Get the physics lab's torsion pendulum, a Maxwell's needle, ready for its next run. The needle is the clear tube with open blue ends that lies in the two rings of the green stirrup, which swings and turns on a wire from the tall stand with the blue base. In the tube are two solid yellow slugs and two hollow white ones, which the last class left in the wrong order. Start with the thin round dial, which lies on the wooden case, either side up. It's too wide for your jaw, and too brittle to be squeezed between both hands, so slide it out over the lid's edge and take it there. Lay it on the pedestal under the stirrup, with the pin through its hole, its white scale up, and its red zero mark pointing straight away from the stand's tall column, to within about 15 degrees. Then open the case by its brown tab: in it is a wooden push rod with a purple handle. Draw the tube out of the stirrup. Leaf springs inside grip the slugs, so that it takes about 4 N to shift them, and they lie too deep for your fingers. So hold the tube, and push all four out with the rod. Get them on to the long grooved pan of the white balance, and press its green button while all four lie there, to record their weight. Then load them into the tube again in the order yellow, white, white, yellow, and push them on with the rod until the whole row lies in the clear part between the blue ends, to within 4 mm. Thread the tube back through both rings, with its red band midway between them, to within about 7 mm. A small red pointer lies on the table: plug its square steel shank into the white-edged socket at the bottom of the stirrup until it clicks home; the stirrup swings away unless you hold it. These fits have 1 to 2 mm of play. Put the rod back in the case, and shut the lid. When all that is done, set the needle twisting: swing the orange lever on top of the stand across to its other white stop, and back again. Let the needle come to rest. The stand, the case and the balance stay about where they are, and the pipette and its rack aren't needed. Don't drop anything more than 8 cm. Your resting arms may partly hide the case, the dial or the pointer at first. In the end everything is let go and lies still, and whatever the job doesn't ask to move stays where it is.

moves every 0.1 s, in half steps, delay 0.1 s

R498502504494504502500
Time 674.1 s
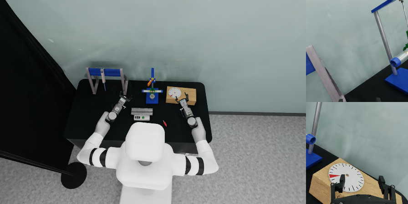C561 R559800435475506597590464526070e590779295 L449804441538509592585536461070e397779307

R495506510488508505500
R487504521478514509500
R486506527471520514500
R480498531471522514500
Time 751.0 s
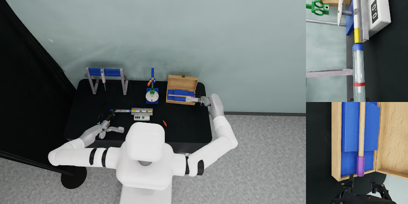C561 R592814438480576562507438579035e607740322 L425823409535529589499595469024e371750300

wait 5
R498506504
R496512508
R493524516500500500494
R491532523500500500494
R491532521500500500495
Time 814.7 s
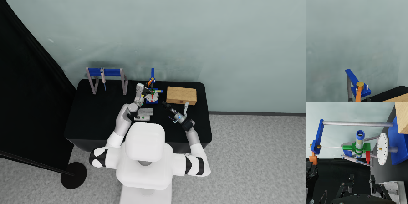C561 R522799414429500571500600500034e581786291 L495756430536514592593500464029e431788315

L539500490500482500500e537498510
L544500492500480500500
L544500496500482498500
L538500498498484498500e539490518
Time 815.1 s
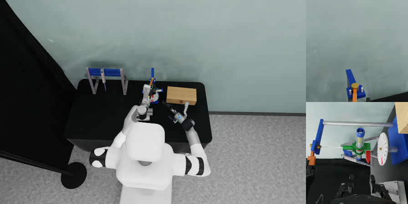C561 R522799414429500571500600500034e581786291 L501756429522513597598500478029e439788316

L528500500498486500500e522488527
L518498501500494502500
L514498503500496500500
L512500505500492500500e503490524
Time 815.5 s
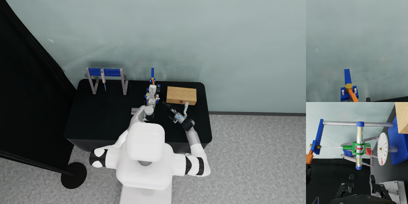C561 R522799414429500571500600500034e581786291 L506756429514514598599500486029e445786319

L516500505500490500500e502486532
L516498507502492502500
L510498505
L508500502500498500500
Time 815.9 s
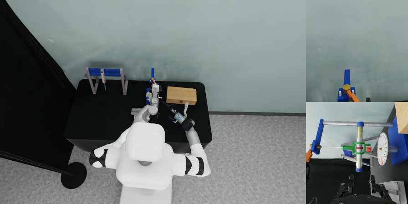C561 R522799414429500571500600500034e581786291 L508756430508514599600500492029e446784323

L506500504500496500500e490486529
L504500502e486488529
L500496502
hold
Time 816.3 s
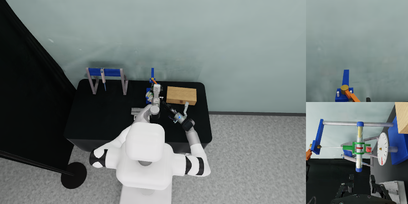C561 R522799414429500571500600500034e581786291 L509756430506514599600499494029e446783327

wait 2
L494500500
L490500499
L478500497500506500500
L470504494498510500500e437498512
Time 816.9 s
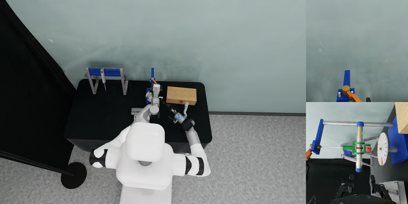C561 R522799414429500571500600500034e581786291 L508755430507514599600500493029e443783327

L462502494500512500500e420496511
L464494494504518502500
L460496498502518502500
L456498502500516500500
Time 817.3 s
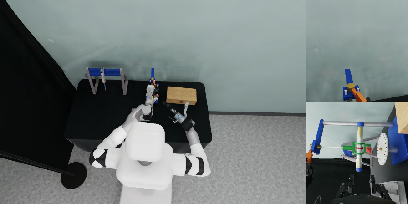C561 R522799414429500571500600500034e581786291 L503756429519514597598499481029e430782328

L468498504500508500500
L472498506500506502500
L480500503500512500500
L474500505502510500500
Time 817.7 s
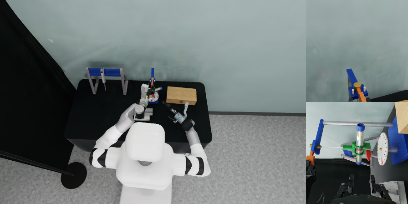C561 R522799414429500571500600500034e581786291 L498756429528514595596500472029e420781327

L480500505
L484500505500506500500
L486500505498508500500
L480500509500506500500
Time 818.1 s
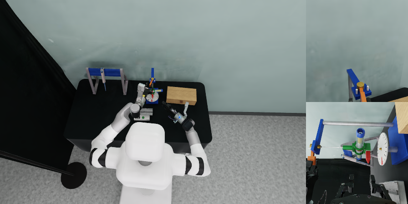C561 R522799414429500571500600500034e581786291 L495756430534514593594499466029e414780326

L486498507500506500500
L486498507
L488498505502502502500
L494498502
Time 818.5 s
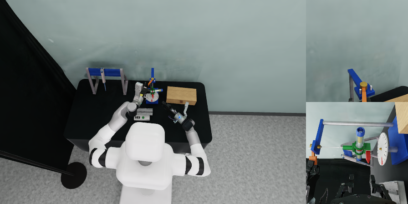C561 R522799414429500571500600500034e581786291 L493756431537514592593500462029e410778326

L494500502
hold
hold
hold
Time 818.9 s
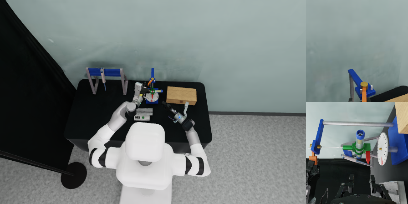C561 R522799414429500571500600500034e581786291 L493756431538514592592500462029e409778326

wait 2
L502500498
L504500492
L503498476
L502496460
L487494449498504498500
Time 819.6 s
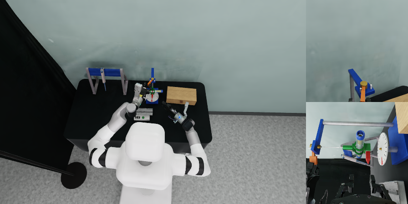C561 R522799414429500571500600500034e581786291 L492755428537514592593501463029e408778324

L473494441498506498500
L453494449500510500500
L447498457500516502500
L452498475500512502500
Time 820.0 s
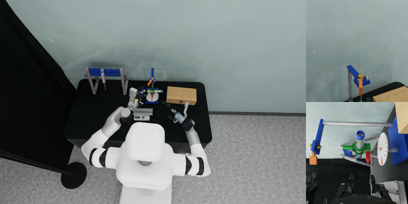C561 R522799414429500571500600500034e581786291 L486754418543514589590499457029e399777317

L461500480500510502500
L465500480500510500500
L465500484498508502500
L473500486498508502500
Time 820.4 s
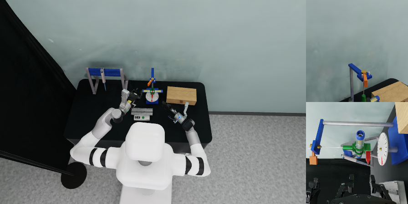C561 R522799414429500571500600500034e581786291 L478753414550514586586500450029e387770309

L479498487500506500500
L487502491
L492504492500504500500
L491500490
